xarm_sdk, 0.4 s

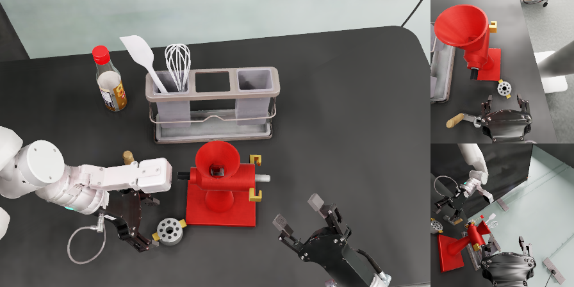R 326 -108 200, 74 57 37, 1 -55 84, 70. L 396 118 60, -6 -55 -83, -100 8 2, 69. Camera 100 42 841, 49 -6 -87, -13 -99 0
right.set_servo_cartesian([326.4, -107.9, 200.4, 66.4, -24.1, 137.7])
right.set_gripper_position(848)
left.set_servo_cartesian([396.3, 118.3, 60.4, 178.8, -33.9, -93.9])
left.set_gripper_position(835)

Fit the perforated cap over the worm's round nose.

right.set_servo_cartesian([326.4, -107.9, 200.4, 66.3, -24.0, 137.8])
right.set_gripper_position(850)
left.set_servo_cartesian([392.6, 105.9, 43.6, 179.8, -33.3, -94.1])
left.set_gripper_position(847)
